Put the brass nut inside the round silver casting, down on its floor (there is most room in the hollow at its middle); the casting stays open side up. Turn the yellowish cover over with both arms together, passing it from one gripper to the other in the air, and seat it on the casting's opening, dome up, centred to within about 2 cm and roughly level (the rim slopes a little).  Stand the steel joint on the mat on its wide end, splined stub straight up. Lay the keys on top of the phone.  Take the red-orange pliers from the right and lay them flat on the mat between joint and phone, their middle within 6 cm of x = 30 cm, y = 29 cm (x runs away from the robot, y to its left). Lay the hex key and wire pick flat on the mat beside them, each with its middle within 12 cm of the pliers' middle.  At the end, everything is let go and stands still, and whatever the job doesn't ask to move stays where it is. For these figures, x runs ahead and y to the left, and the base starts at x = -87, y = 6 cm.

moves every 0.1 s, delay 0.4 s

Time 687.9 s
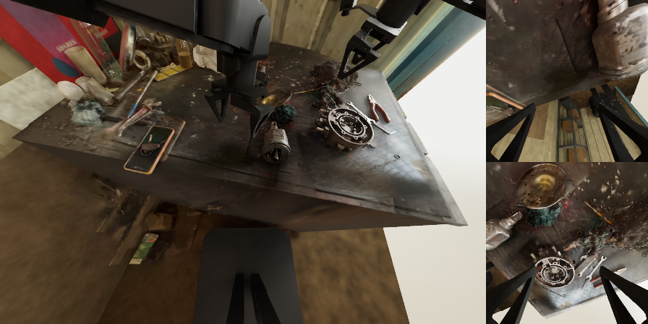C560 R571548350486598511565500576099e626505282 L500563311490596473584494446099e438486306

L525497502499489501500
L520499501498491501500e517513505
L517501500498491502500e516514505
L519503498498493501500
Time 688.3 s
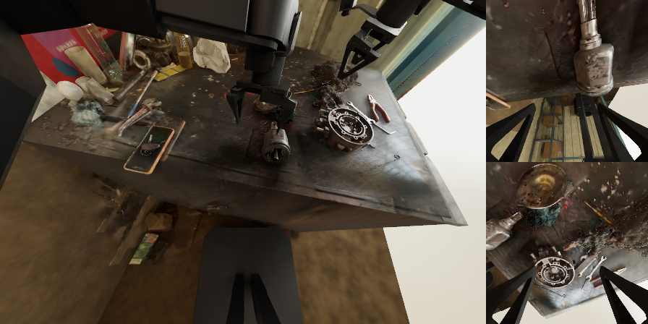C560 R571548350486598511565500576099e626505282 L513563312492594468595497468099e449492310

L516500497498494501500
L513498499498495501500
L511500499498496501500
L511501499499495501500
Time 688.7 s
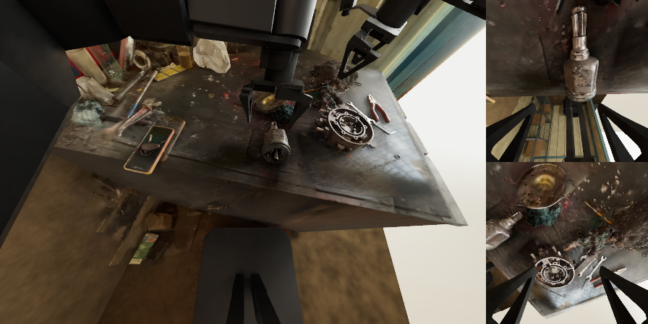C560 R571548350486598511565500576099e626505282 L518563312494594466598499480099e455495311

L512501498498495501500
L511500498498497500500
L508499498
L505499498
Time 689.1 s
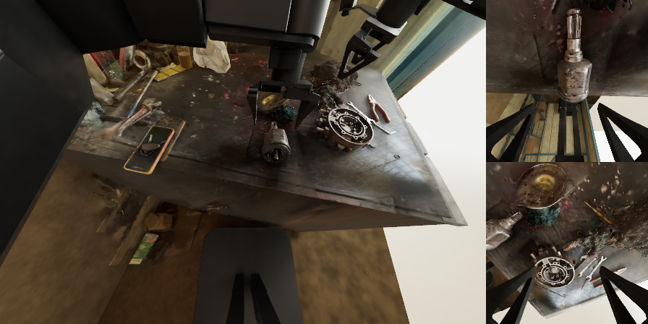C560 R571548350486598511565500576099e626505282 L522563313495593464599500488099e459496312

L504499498
L504499498
L503500497
L503500497
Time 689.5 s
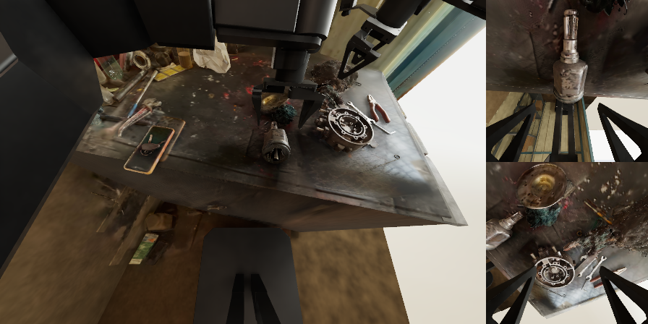C560 R571548350486598511565500576099e626505282 L524563313496593463600500491099e461497312

L503500498
L502500499
hold
hold
hold
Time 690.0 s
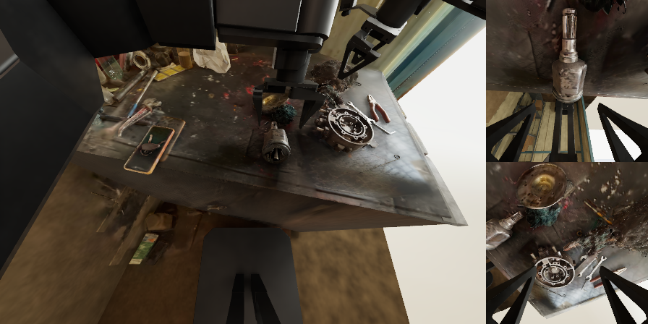C560 R571548350486598511565500576099e626505282 L524563312496593463600500490099e461497312

L500504500
L500508500
L500520499
L499526499
L499527499
L499518500
L499513502
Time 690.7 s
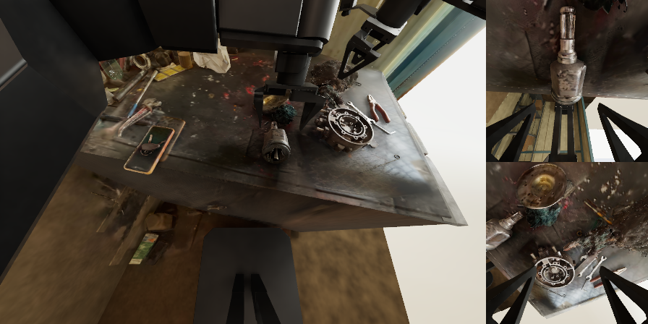C560 R571548350486598511565500576099e626505282 L525566312497593463600500491099e461500312

L499512502
L499513502
L499512502
L498510502
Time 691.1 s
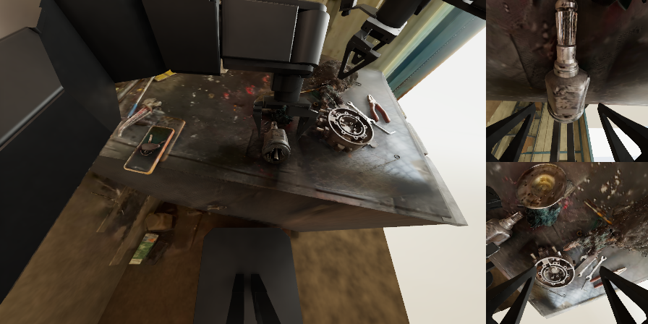C560 R571548350486598511565500576099e626505282 L525574311497592462600499491099e462507313

L498507501
L498507501
L498508502
L498509502
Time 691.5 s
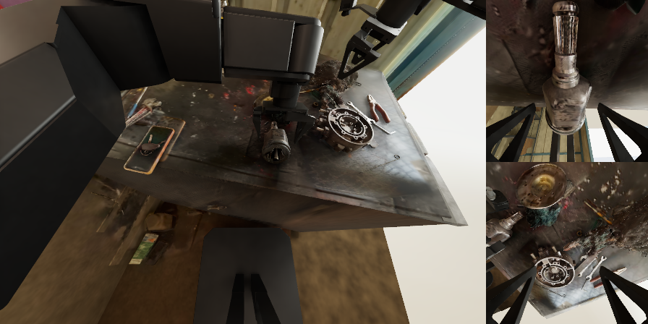C560 R571548350486598511565500576099e626505282 L525578312497592462600499491099e462510314

L498506501
L499503501
L499502502
L499501502
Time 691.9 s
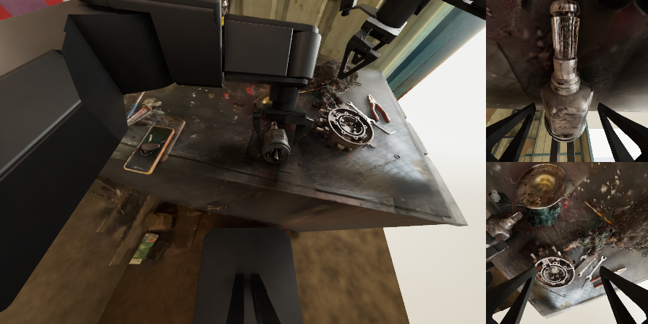C560 R571548350486598511565500576099e626505282 L525580312497592462600499491099e462511314

L498501502
L498502502
hold
hold
hold
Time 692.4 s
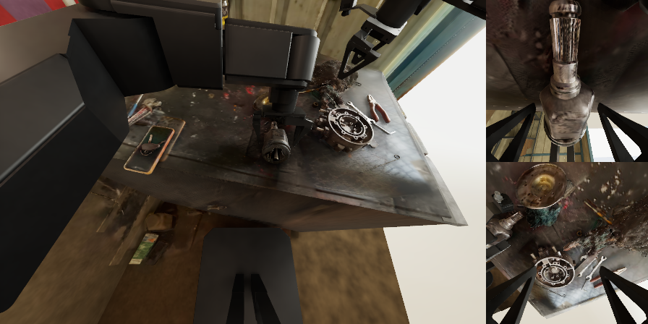C560 R571548350486598511565500576099e626505282 L525580312497592462600499491099e462512314

hold
L500499500500500500460
L500499500500500500460
L500499500500500500460
L499500500500499501460
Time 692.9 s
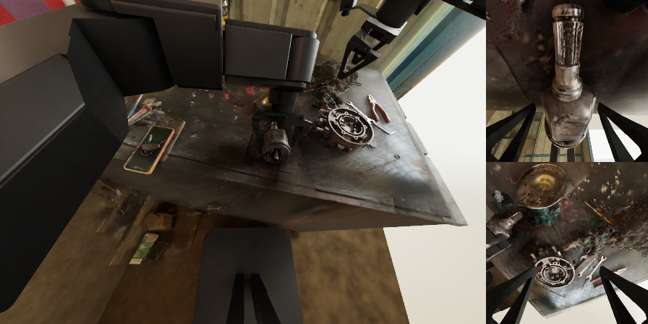C560 R571548350486598511565500576099e626505282 L525581312497593462600500491092e462512314

L499500500500499500460
L499499500500500500460
hold
hold
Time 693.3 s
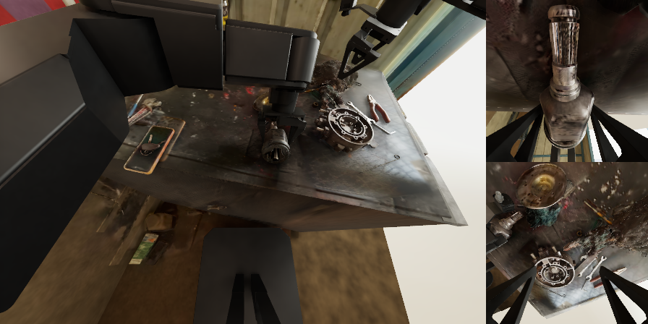C560 R571548350486598511565500576099e626505282 L525581312497593463600500490072e462512314

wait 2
L500495500
L500491500
L501473500504501498490
L501454500508502497490
L502445503512505494490
L503445508515505491490
L496461513516504491490
L492472517517505491490
